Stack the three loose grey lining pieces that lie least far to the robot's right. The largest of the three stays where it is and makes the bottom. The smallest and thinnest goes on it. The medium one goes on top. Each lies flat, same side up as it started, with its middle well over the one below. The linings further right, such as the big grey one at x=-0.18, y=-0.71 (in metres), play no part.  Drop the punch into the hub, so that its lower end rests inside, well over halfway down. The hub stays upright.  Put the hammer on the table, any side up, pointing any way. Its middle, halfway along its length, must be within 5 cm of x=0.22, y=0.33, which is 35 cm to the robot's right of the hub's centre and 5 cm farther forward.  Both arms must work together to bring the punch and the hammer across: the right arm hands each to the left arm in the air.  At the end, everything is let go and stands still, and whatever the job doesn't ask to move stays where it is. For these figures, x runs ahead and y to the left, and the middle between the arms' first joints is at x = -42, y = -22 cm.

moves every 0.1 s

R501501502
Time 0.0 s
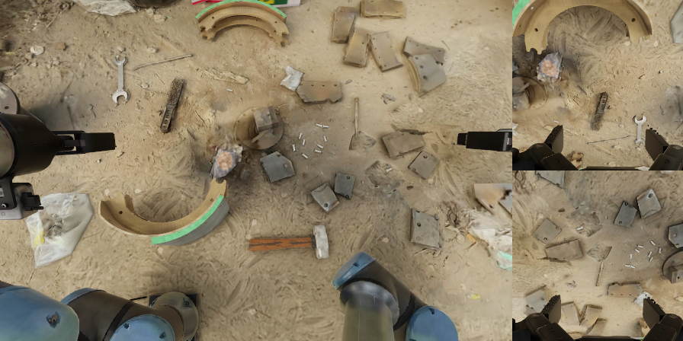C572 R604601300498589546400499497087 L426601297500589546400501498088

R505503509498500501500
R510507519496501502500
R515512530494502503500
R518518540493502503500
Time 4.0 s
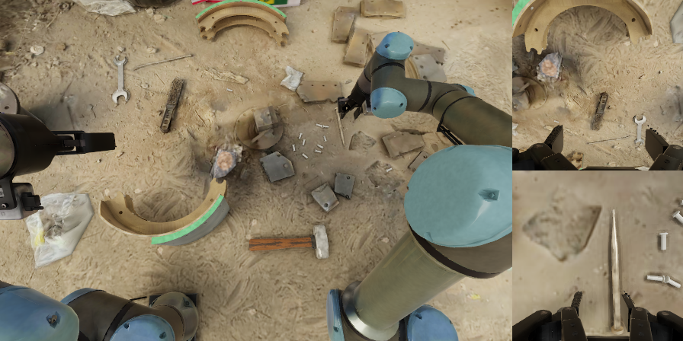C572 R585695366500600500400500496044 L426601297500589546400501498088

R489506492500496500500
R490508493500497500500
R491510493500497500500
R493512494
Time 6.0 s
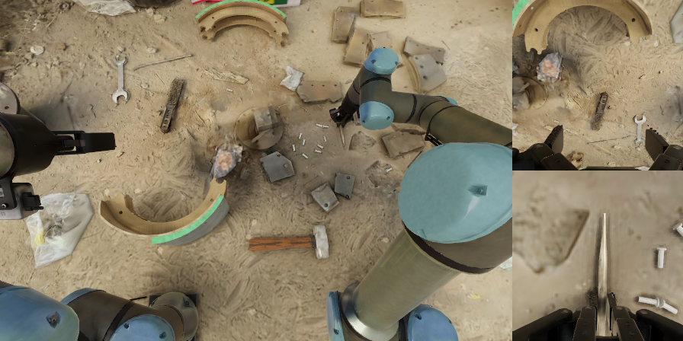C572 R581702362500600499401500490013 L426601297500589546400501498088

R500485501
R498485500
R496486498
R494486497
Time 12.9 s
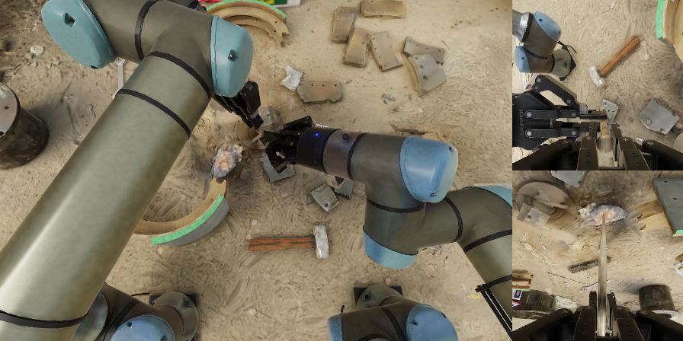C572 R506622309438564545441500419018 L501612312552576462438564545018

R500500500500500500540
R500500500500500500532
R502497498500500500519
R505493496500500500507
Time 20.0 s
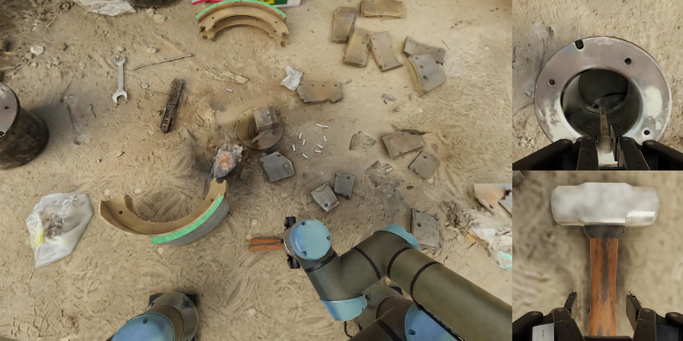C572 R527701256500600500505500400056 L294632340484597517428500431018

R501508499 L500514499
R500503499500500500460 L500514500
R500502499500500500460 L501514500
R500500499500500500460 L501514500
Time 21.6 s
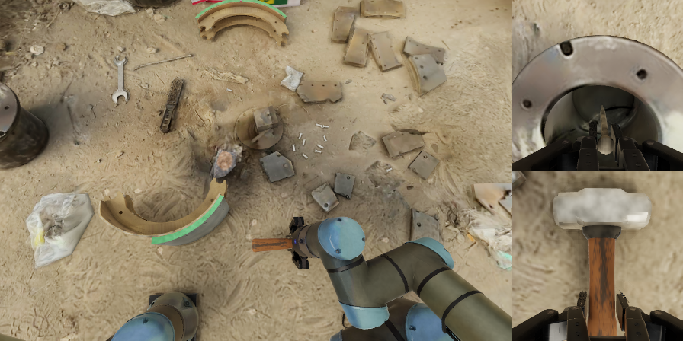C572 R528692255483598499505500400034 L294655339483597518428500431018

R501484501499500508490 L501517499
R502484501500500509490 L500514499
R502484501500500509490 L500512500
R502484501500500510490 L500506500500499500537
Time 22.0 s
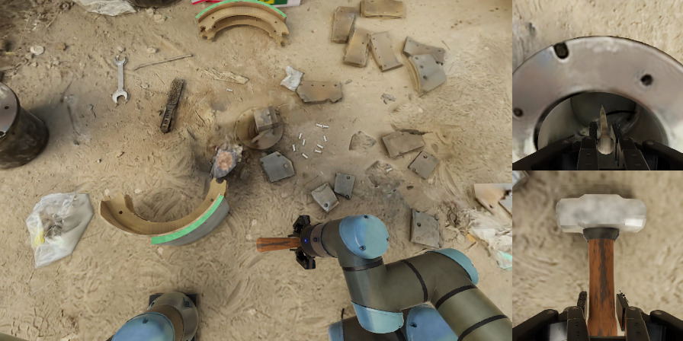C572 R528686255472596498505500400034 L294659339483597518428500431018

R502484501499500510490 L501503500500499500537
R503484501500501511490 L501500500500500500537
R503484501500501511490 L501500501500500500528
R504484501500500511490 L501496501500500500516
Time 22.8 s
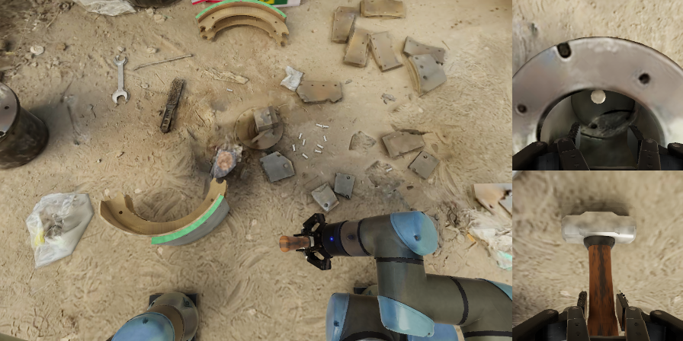C572 R531675255449586496505499400034 L294656339483597517428500430055

R501482502501500506490 L500483501
R501482502501501506490 L500484500
R501482502500500506490 L500484500
R501482502500500505490 L501484500
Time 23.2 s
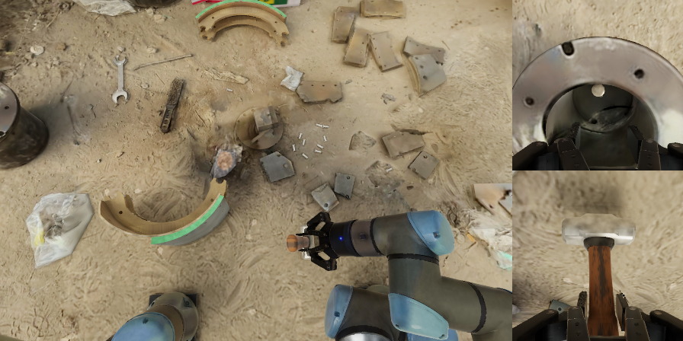C572 R531670255443582496505499400034 L294651339483597517428500430055

R501482502500500505490 L500483500
R501482502501501503490 L500483500
R501482502 L500483500
R500488502 L501489500
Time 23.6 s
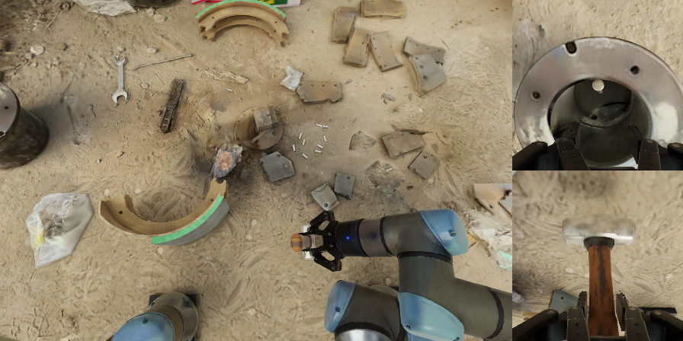C572 R531664255440580497505500400034 L294646339483597517428500430055

R500494502 L500494500
L500498500
L500498500
hold
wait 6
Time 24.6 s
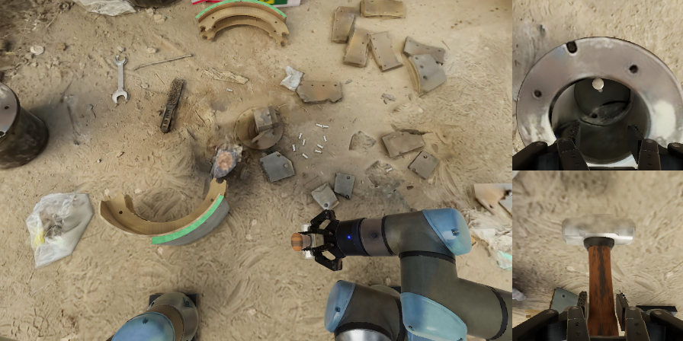C572 R531663256440580497505500400034 L294645339483597517428500430055

R500494505
R498477519500502503490
R496454541501504506490
R493432563502507509490
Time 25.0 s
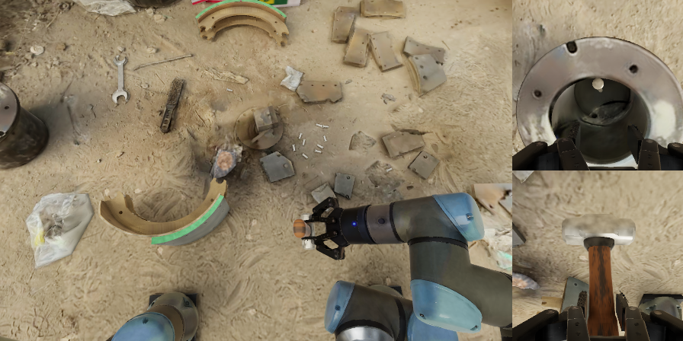C572 R531652265436577500501501400034 L294645339483597517428500430055

R492418581503508511490
R491410595502509514490
R491409604502508515490
R490413608501508516490
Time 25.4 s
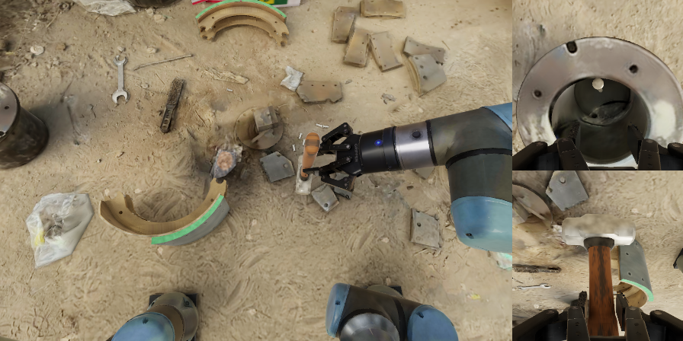C572 R527620300425565510490503401034 L294645339483597517428500430055

R489421605501506516490
R490433598500505515490
R491447584500504513490
R493463564500503510490
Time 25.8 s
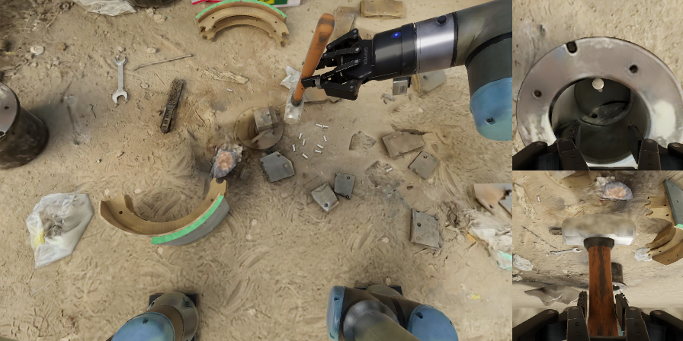C572 R524597334415550515483501401034 L294645339483597517428500430055

R495478539500501506490
R497490517
R498497503
hold
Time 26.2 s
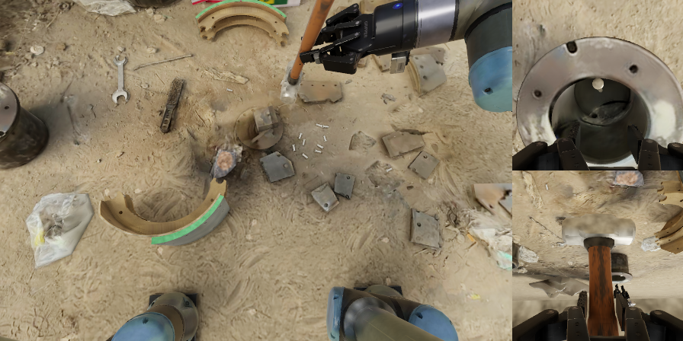C572 R523593342413547515483500402034 L294645339483597517428500430055

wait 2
L505500504500502499500
L520499515501507498500
L543498530503515496500
L569497544504523495500
L591494554506531493500
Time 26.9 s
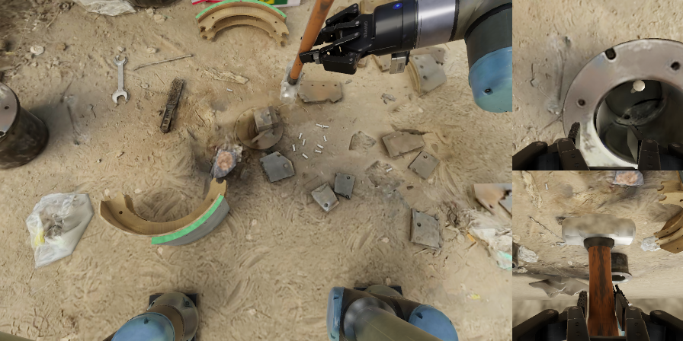C572 R523593341413547515483500402034 L311644351493597524415506447055

L613490560507537492500
L632487559510542490500
L650483554511546489500
L599488532508530493500
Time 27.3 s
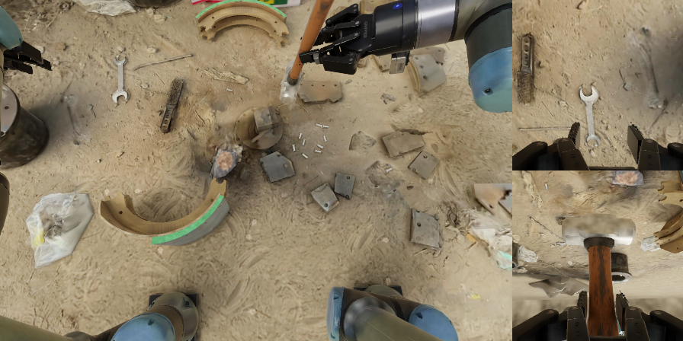C572 R523593341413547515483500402034 L358639372519593532402521497055

L607485526509532492500
L628480520512537490500
L614482517511533491500
L613478506512533491500
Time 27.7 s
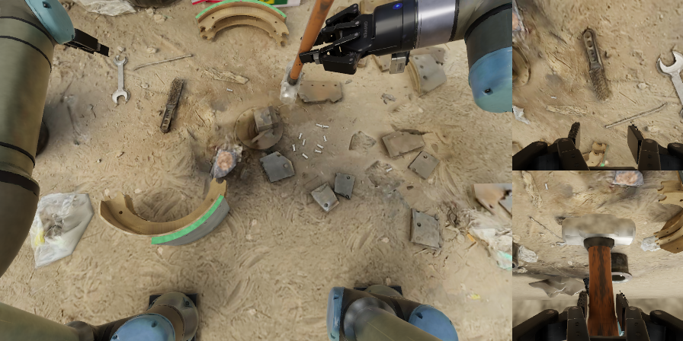C572 R523593341413547515483500402034 L398632379542585532412529539055

L628473497514537489500
L614477496512533491500
L608475486513531490500
L616470476516534487500
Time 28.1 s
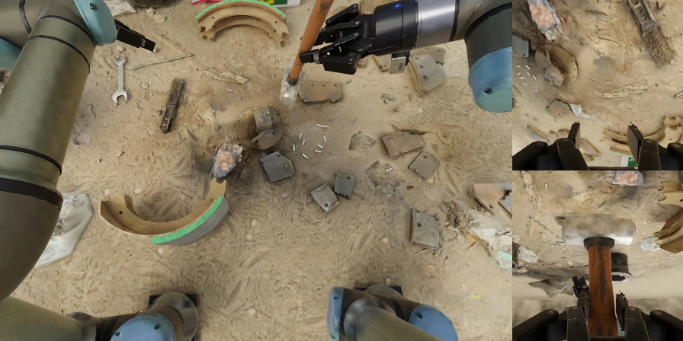C572 R523593341413547515483500402034 L439623376564574523441528576055

L602473478514529488500
L591473472513526488500
L594469463514528487500
L620458446519536482500
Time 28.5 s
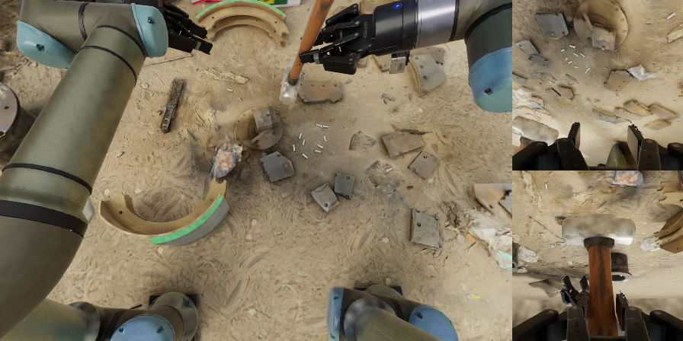C572 R523593341413547515483500402034 L478611365582557507480518596055

L600462446517531482500
L581467450514525484500
L562472457511520486500
L544479466508514489500
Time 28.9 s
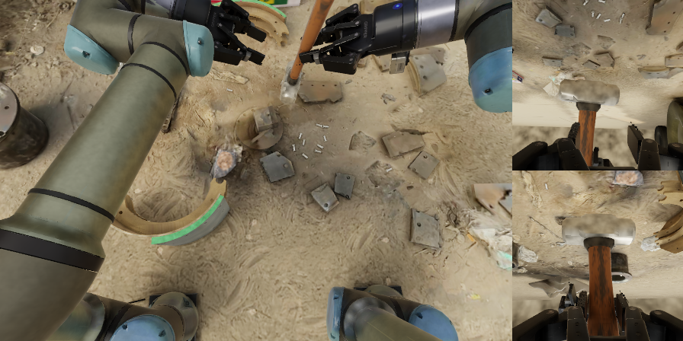C572 R523593341413547515483500402034 L507598347591541489512501599055

L526488479505509493500
L511496491502504497500
L503500498
hold
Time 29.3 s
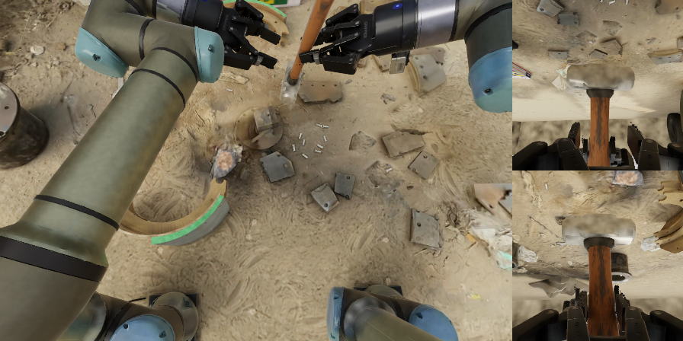C572 R523593341413547515483500402034 L512596344592537485518497598055

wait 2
L504503500
L514507498
L526512495
L534514492
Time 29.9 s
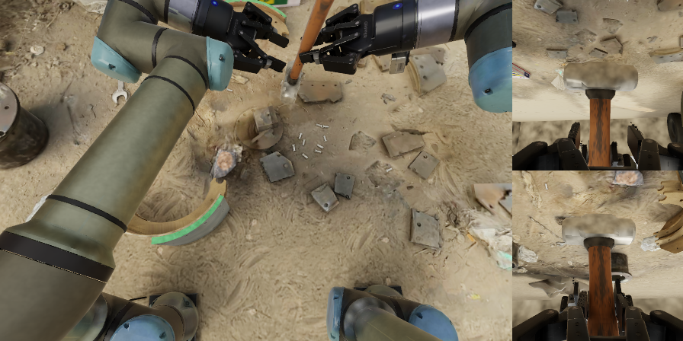C572 R523593341413547515483500402034 L518598342592537485518497598055

L533513492
L524510494
L511506497
L503503499
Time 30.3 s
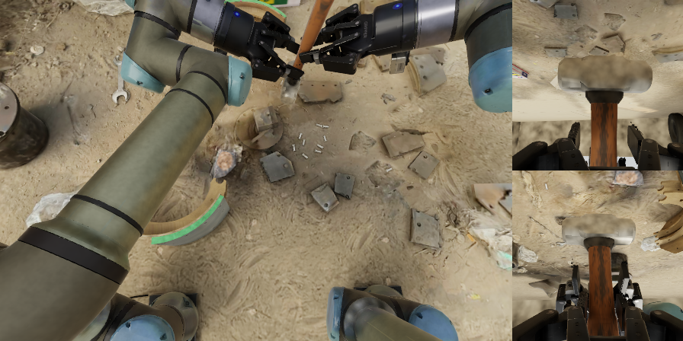C572 R523593341413547515483500402034 L525601340592537485518497598055

L500502500
L500502500
L500502500
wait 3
L500501501500500501460
L500500501500500501460
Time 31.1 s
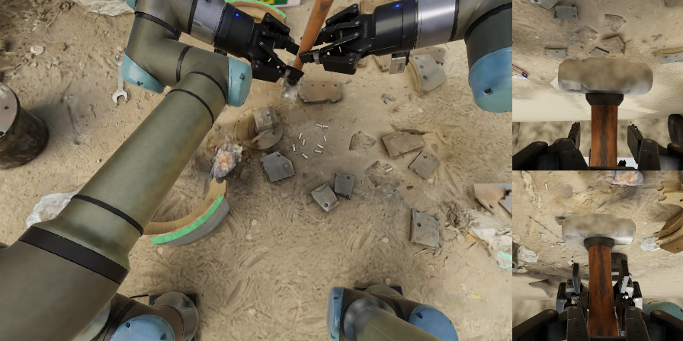C572 R523593341413547515483500402034 L525601340591537485518497598047

L500500500500500500460
L500499500500500500461
L500500500500500500468
L500500500500500500468
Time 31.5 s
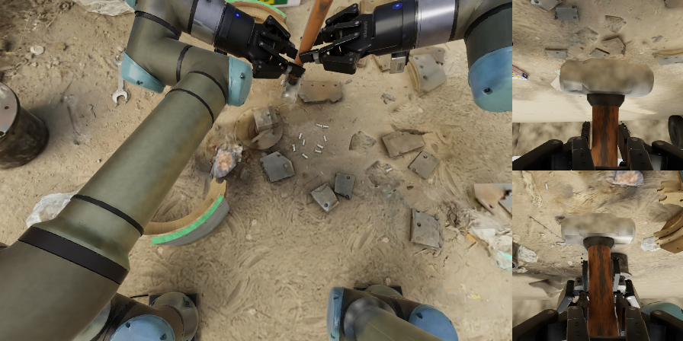C572 R523593342413547515483500401034 L525602341591538484518498598032

L500501499500500500468
hold
hold
hold
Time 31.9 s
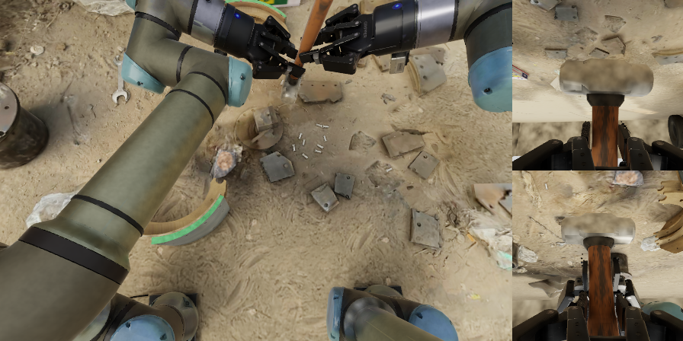C572 R523593342413547515483500401034 L525602340591538485518498598032

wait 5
R500500500 L500500500
hold
hold
hold
R500500500500500500540
R500500500500500500540
R500500500500500500540
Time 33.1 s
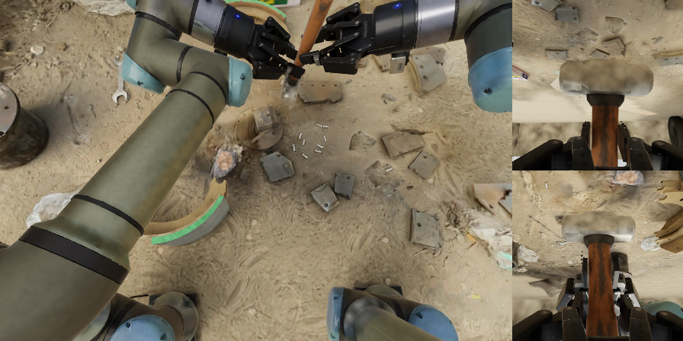C572 R522592341413547515483500402049 L525602340591538484518498598032

R501501500500500500540
R501501500500500500529 L500498500
R500501500500500500517
hold
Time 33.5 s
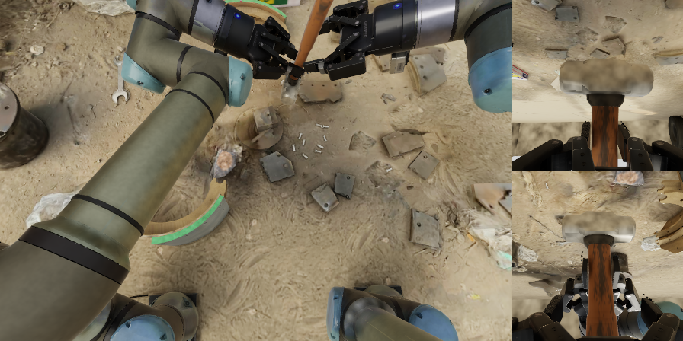C572 R522592341413547515483500401084 L525602340591538484518498598032

hold
hold
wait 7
R504497500
R507493499
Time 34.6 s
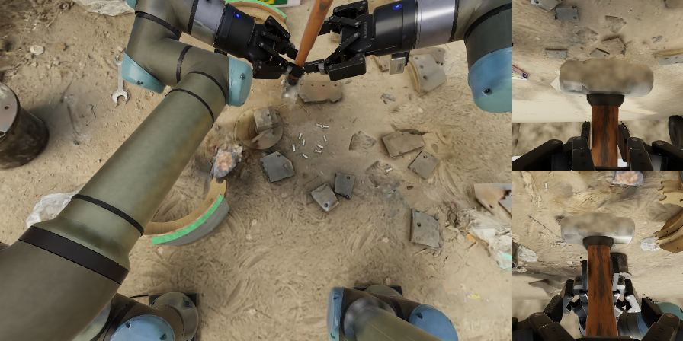C572 R523592341413547515483500401085 L525602340591538484518498598032

R510489499
R510488498
R510488499
R510488498
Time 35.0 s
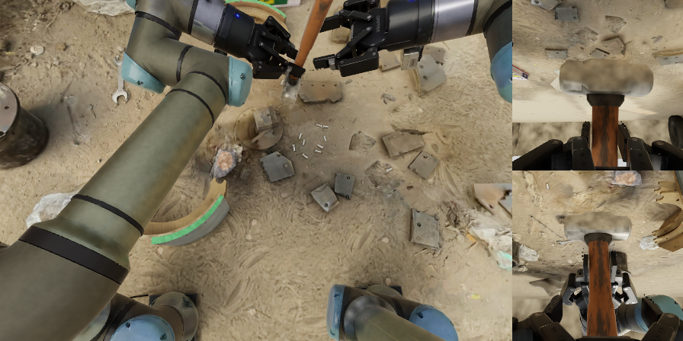C572 R526589341413547515483500401085 L525602340591538484518498598032

R510487499
R511487498
R507491499
R504496500
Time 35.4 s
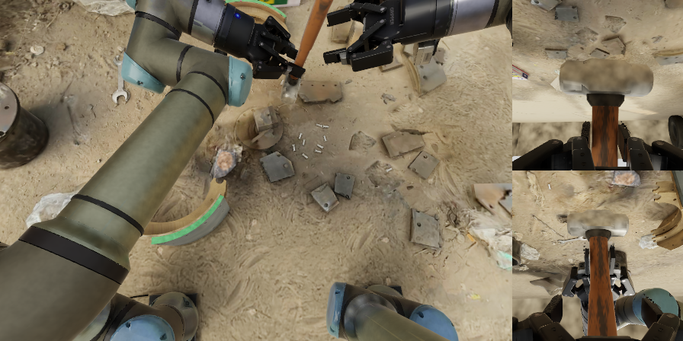C572 R529585340413547515483500401085 L525602340591538484518498598032

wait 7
L498503502500499501490
L491513510499497504490
L479527522498493509490
L465544533497489514490
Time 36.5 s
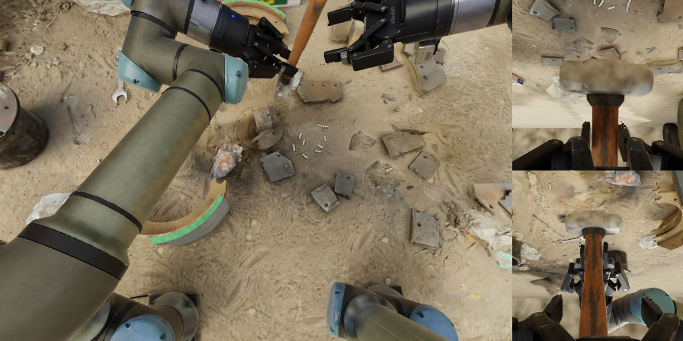C572 R530585340413547515483500401085 L520607345589544489512500599032

L452557541496486518490
L437568545495484522490
L422575546493482525490
L406579543492480528490
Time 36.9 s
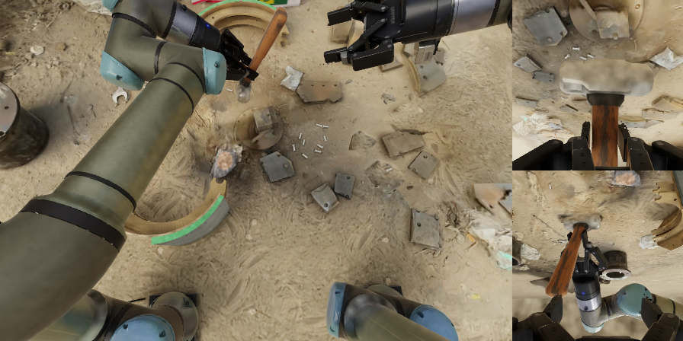C572 R530585340413547515483500401085 L496631361575567503491506599032

L393581537491480530490
L380581528490480531490
L371577518489481531490
L365571506488481532490
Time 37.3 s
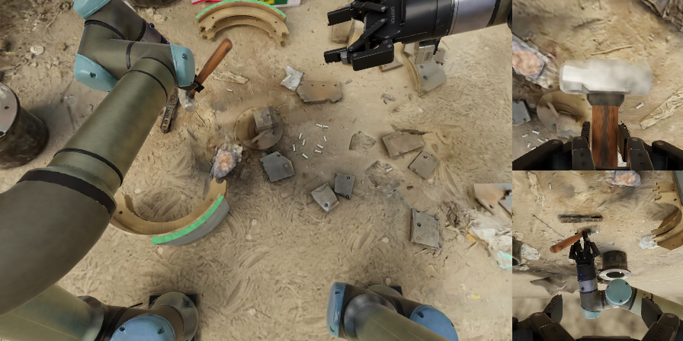C572 R530585340413547515483500401085 L452659370542590508463509593032

L365562495487483531490
L367554485487484530490
L373544478487486528490
L382535472487488526490
